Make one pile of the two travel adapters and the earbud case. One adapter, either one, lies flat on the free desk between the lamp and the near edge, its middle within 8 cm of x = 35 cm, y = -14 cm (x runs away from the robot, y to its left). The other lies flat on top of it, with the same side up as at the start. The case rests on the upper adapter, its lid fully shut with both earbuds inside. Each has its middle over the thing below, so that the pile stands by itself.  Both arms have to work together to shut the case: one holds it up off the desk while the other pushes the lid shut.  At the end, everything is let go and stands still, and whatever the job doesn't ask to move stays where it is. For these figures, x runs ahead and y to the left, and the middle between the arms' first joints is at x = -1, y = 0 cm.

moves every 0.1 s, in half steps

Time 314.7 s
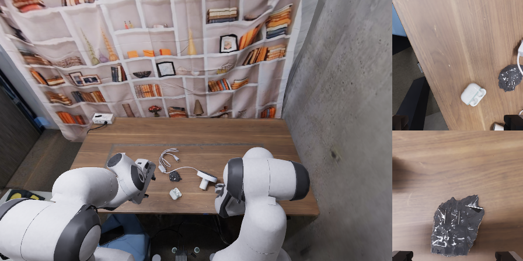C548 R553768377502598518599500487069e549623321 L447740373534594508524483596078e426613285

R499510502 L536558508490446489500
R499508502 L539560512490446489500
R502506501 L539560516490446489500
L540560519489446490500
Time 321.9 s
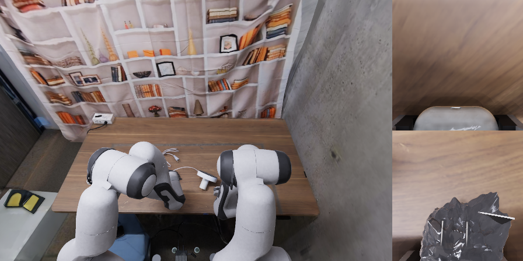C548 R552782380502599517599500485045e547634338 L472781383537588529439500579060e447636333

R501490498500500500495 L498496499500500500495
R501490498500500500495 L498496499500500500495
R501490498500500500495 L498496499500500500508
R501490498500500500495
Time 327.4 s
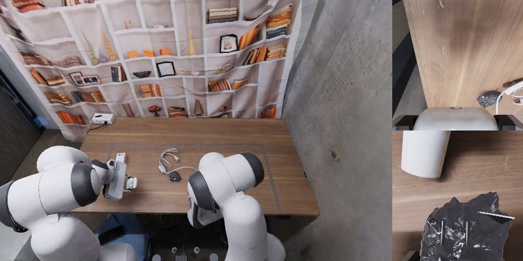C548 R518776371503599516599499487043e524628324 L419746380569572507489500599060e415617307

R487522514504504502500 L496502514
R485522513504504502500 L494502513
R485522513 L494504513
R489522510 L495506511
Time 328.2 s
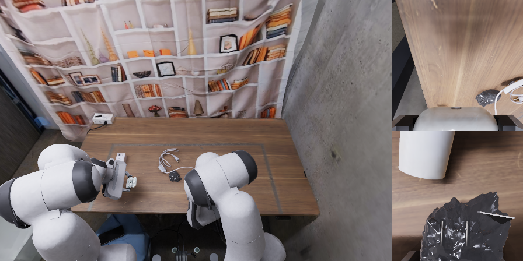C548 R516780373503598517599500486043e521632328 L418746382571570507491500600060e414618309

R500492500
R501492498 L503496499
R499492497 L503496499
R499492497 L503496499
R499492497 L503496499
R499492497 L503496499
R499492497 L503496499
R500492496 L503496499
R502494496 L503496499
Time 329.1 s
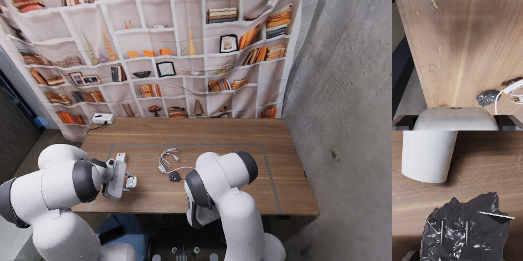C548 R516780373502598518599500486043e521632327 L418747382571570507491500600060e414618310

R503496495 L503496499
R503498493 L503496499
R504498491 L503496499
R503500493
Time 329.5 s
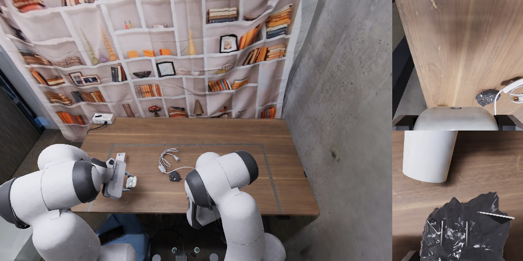C548 R516779373502598518599500485043e521632327 L418746382571571507491499600060e414618309

R502500496
hold
hold
hold
hold
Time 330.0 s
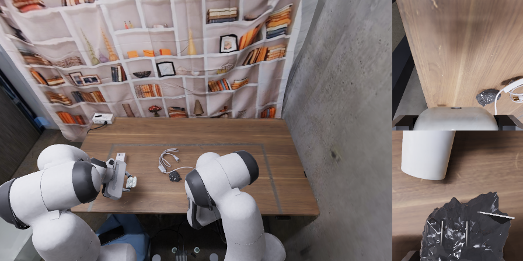C548 R516779372502598517599500485043e521631327 L418746382571570507491500600060e414618309

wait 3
R499506502
R499510502
R499514502
R499518502
R499518502
R499518502
R499518502500500500521
R501518503500500500521
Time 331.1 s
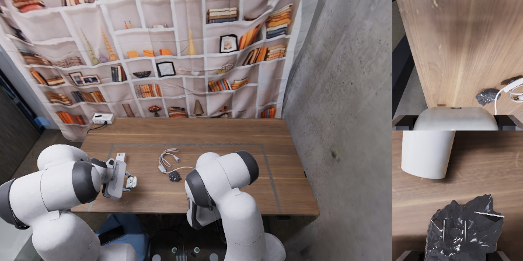C548 R516779372502599517599500485057e521631327 L418746382571570507490499600060e414618309

R501516503500500500513
R500514504
R498510508
R498506510
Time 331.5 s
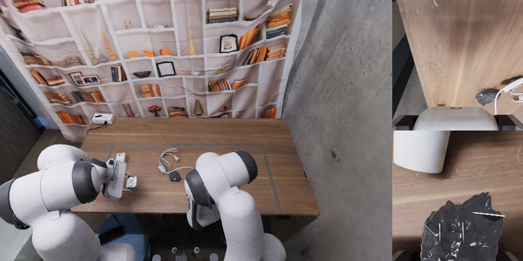C548 R517781372503599517599500485062e521633328 L418746382571570507490499600060e414618309

R497504507
R498500504
R499472502500500500508
R500446500500500500508
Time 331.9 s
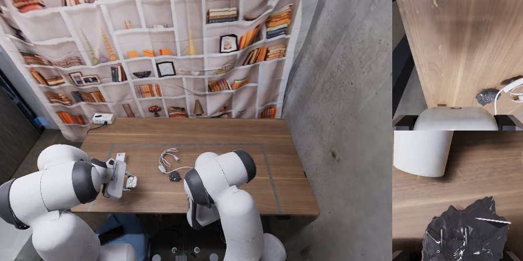C548 R516781373502598517599500485067e521633328 L418746382571570507490499600060e414618309

R482414509502498501505
R465384517
R441392523503494499500
R421414527502492501500
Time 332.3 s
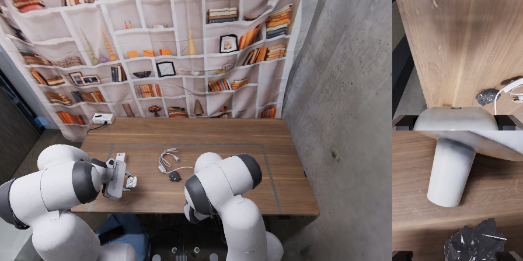C548 R512771379503598520599500487069e521627320 L418746382571570507490499600060e414618309

R412444527502492501500
R439472517
R444488525498498499500
R442496530499500497500
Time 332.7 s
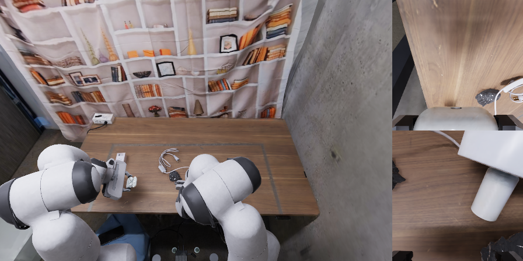C548 R501765383500597523600501493069e519625315 L418746382571570507490499600060e414618309

R430500540501500498500
R440504529
R433508530499500497500
R429510533499500497500
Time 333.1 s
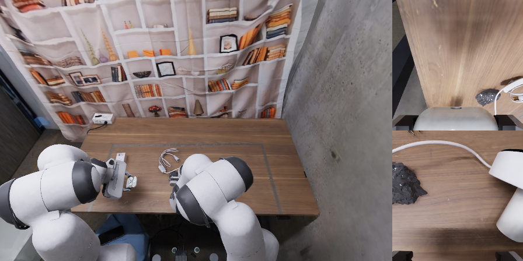C548 R492765389500597525600501496069e515628316 L418746382571570507490500600060e414618309

R418508539501500498500
R435504529
R430506531501500498500
R433508530
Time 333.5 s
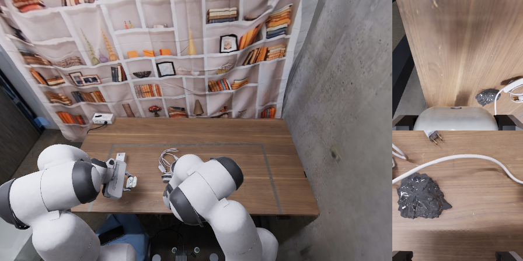C548 R482766395499596527600501499069e510632318 L418746382571570507490500600060e414618309

R432506532501502498500
R447504524
R453504520
R459504516498504499500
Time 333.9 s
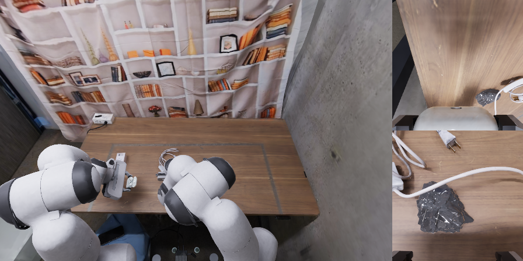C548 R475767400499596528600501500069e506635319 L418746382571570507490500600060e414618309

R460502514
R464502512
R467500509498504499500
R472500507
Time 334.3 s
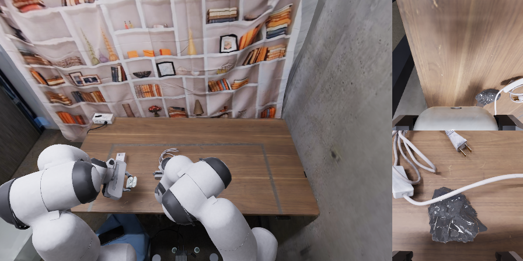C548 R471768402499596529600500501069e503638321 L418746382571570507490500600060e414618309

R476500504
R476500504496506498500
R476502504496506498500
R477500502497506501500
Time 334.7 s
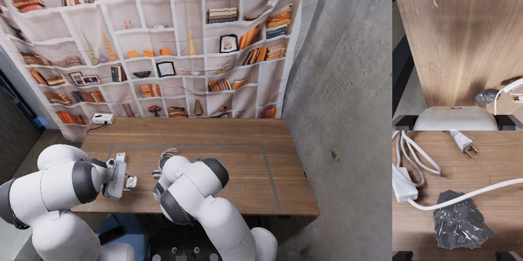C548 R469770404500596529600500502069e502639321 L418746382571570507490500600060e414618309

R480498500497506501500
R486496496497506501500
R491492496497506501500
R491490496497506501500
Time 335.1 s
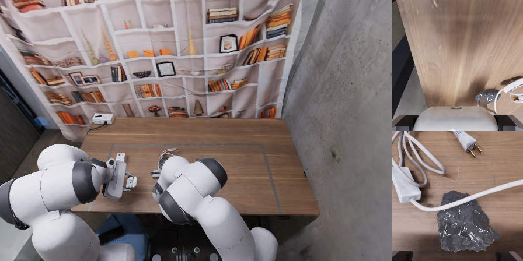C548 R467770404500596529600500502069e501640322 L418746382571570507490500600060e414618309

R491490496497506501500
R492490494
R494492493
R498492495
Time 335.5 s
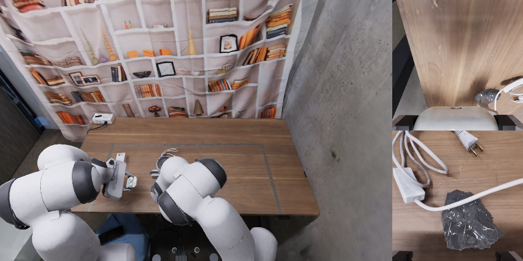C548 R466770403500596528600501500069e501640321 L418746382571570507490500600060e414618309

R504492497
R506492501
R506492501
R504494500
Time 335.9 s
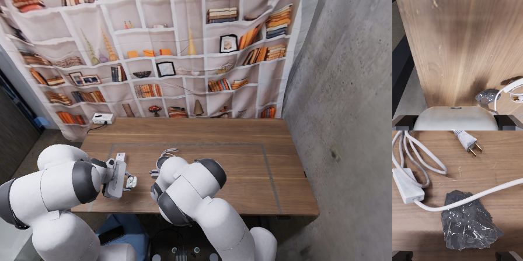C548 R466770404500596528600500499069e501640321 L418746382571570507490500600060e414618309

R504494497
R502496496
R503498495
R503500495
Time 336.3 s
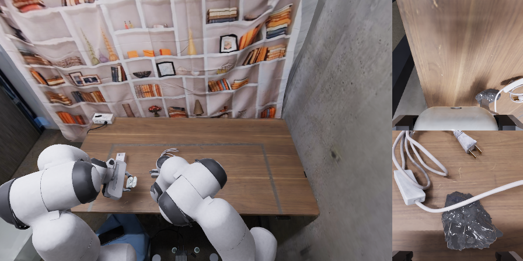C548 R466769404500596528600500499069e501640321 L418746382571570507490500600060e414618309

R504500495
R504502495
R504500495
R504500497
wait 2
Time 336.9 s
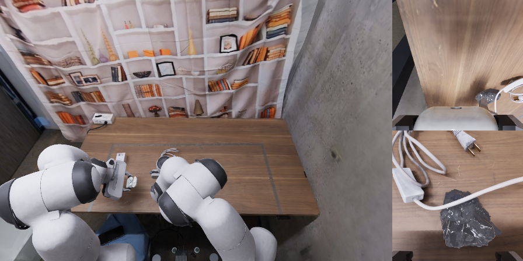C548 R466769403500596527600500499069e501640321 L418746382571570507490500600060e414618309

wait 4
R501520516
R504536529
R503538530
R503548541
R496554547
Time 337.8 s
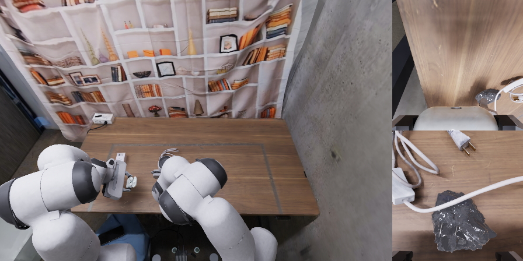C548 R469771404501596527600499498069e501641322 L418746382571570507490500600060e414618309

R490554549
R488550545
R487546542
R487542538
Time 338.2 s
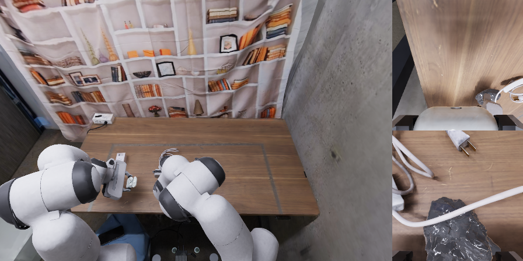C548 R469775408502596527600499498069e500644325 L418746382571570507490500600060e414618309

R486538535
R486538533
R488536534
R487536532
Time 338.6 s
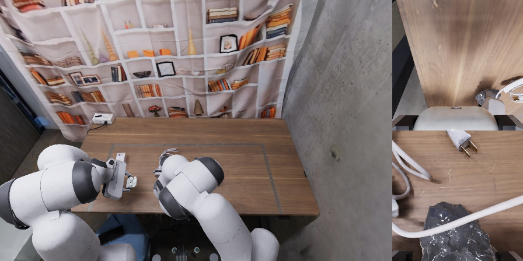C548 R469777410502596527600499498069e500646327 L418746382571570507490500600060e414618309

R488534530
R487532527
R487530527
R486528524
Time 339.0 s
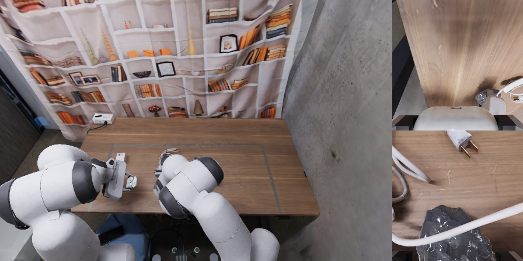C548 R470778411502596527600499498069e499647328 L418746382571570507490500600060e414618309

R487526523
R487524523501500503495
R488524521501500503495
R488524521501500503495
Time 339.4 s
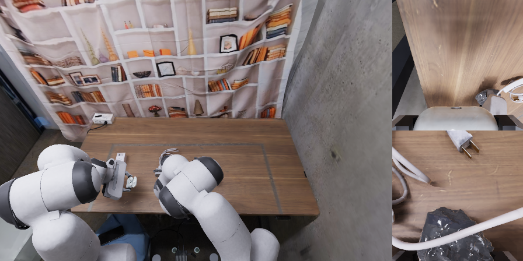C548 R469779411502596527600499498061e499648329 L418746382571570507490500600060e414618309

R489522519501500503495
R492518516501500503495
R496510509499500502495
R498502504500500500495
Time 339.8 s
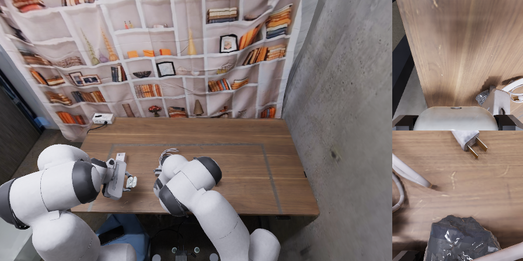C548 R468782414500596528600500498050e499651331 L418746382571570507490500600060e414618309

R498494499500500500495
R499488493500500500495
R502488492500500500495
R502488492500500500495
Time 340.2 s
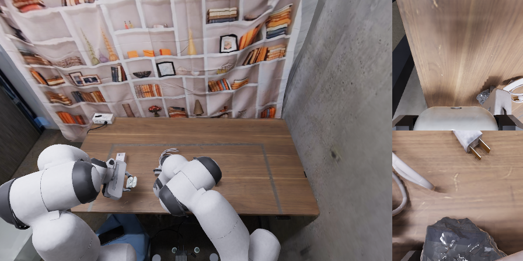C548 R467782414500596528600500499043e499652331 L418746382571570507490500600060e414618309

R502488492500500500495
R502488492500500500495
R502488492498500499495
R502488492498500499508
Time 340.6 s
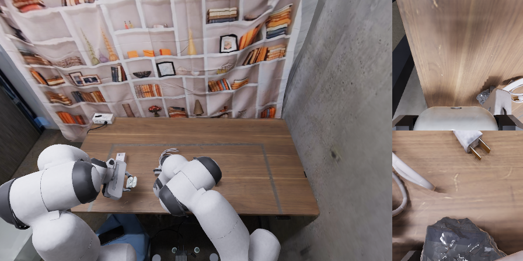C548 R467782414500596528600500499043e499652331 L418746382571570507490500600060e414618309

R502488492
R502488492
R502490492
R504492491
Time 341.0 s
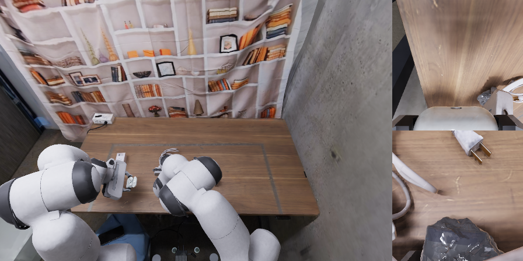C548 R467781414500596528600501499043e499651331 L418746382571570507490500600060e414618309

R505496489
R507498490
R505500494
R504500497
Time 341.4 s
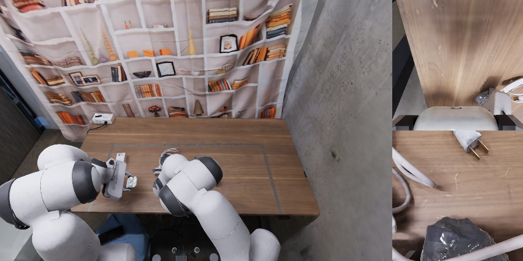C548 R467780413500596527600500499043e499650330 L418746382571570507490500600060e414618309

hold
hold
hold
R508492477
R514484451
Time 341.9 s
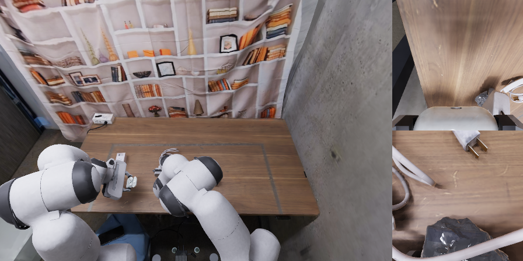C548 R468780412501596526600500499043e499649330 L418746382571570507490500600060e414618309

R521470428
R523458414
R526448408
R521456428505504504500
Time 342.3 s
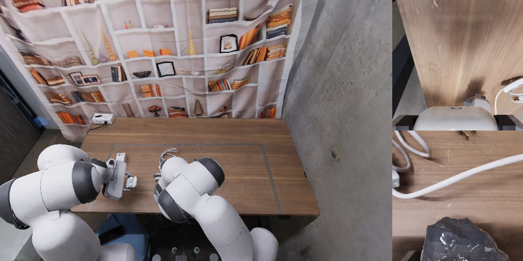C548 R471776401502597526600498501043e500642323 L418746382571570507490500600060e414618309

R541444427505506504500
R561432423505506504500
R581442428505506504500
R586452430502506505500
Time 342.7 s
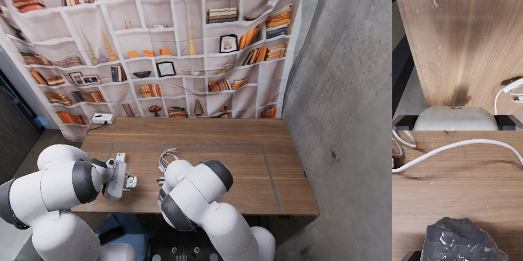C548 R480768391502596526600498500043e505633315 L418746382571570507490500600060e414618309

R587466437502504505500
R567476456
R565482465
R566484467505496503500
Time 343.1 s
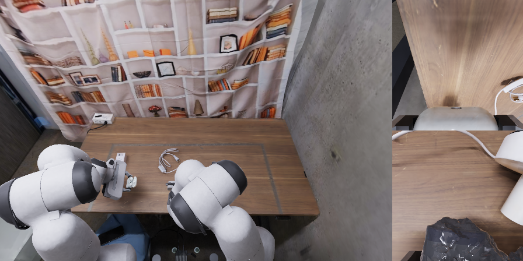C548 R492766383502597525600499497043e512627312 L418746382571570507490500600060e414618309

R574486464505496503500
R560488471505496504500
R564488468503496504500
R565490471503496504500
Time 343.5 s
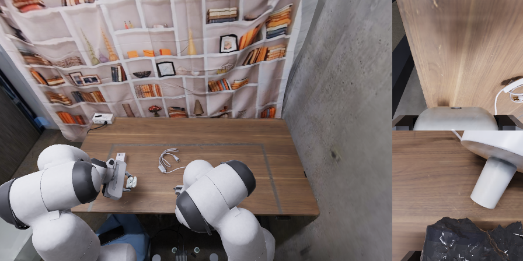C548 R503766377502597525600498497043e516625311 L418746382571570507490500600060e414618309

R568490473505496504500
R555490482505496504500
R544498486505496504500
R533504491505496504500
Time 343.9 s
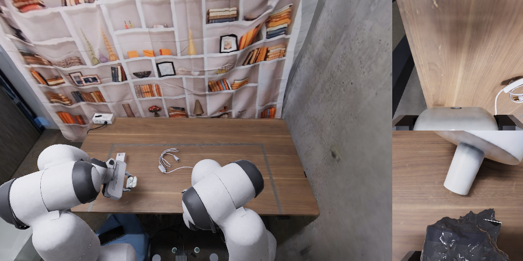C548 R512766372503597525600498497043e520623312 L418746382571570507490500600060e414618309

R529508496505496504500
R521510497505496504500
R515510501505496504500
R505514504505496504500
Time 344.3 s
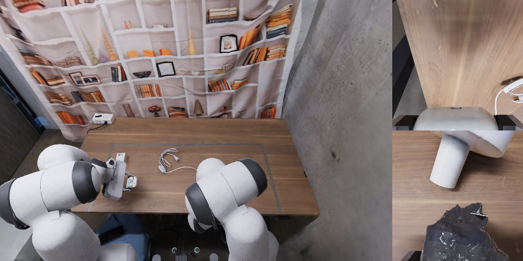C548 R516767370502597525600499497043e522623313 L418746382571570507490500600060e414618309

R498518508505496504500
R495524511
R494528513
R494534513
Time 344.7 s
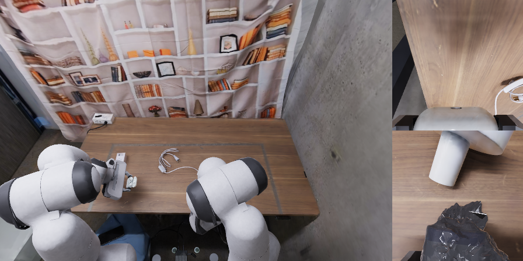C548 R517768370501597526600500498043e523624315 L418746382571570507490500600060e414618309

R494530513
R492526516
R490520517
R489516519
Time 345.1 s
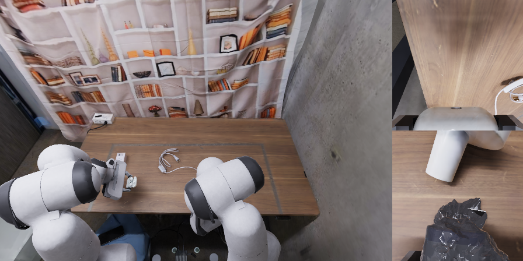C548 R517770369501597526600499499043e522625317 L418746382571570507490500600060e414618309

R489514519
R488514521
R490514517
R493514514
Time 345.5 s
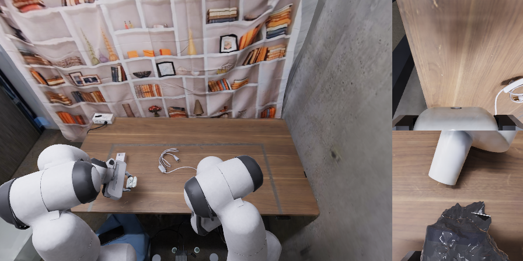C548 R516771370500596527600501499043e521626319 L418746382571570507490500600060e414618309

R496510509
R496504505
hold
R498496499
